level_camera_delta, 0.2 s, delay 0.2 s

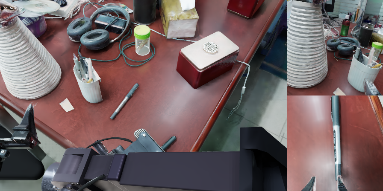R -21 557 192, 33 80 49, 64 20 -74, 23. L -279 444 271, 10 3 99, 99 -11 -10, 88. Camera 597, 0 82 57, 100 0 0

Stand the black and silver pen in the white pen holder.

R508506497504496490501 L500500500
